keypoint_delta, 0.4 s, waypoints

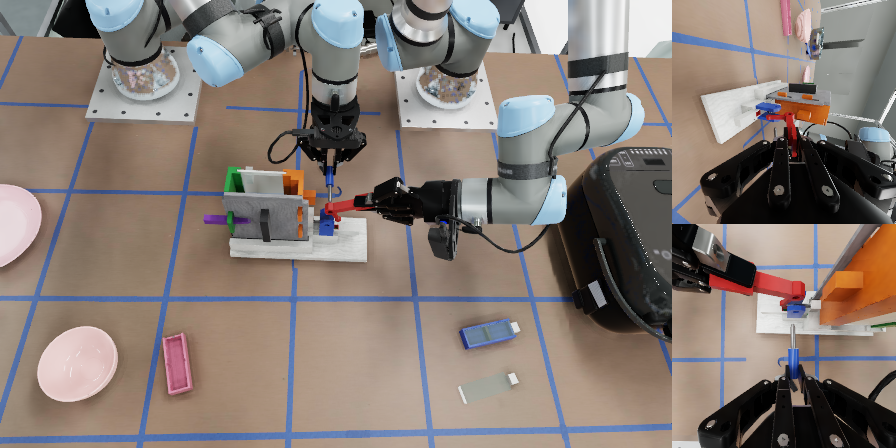R 34 719 513, 0 99 -17, -100 -1 -2, 16. L 91 669 403, -90 39 19, -40 -92 1, 13. Camera 823, 6 88 47, 100 -7 0

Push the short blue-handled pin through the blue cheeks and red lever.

R498502493485499496515499499 L500505500504510500494487500
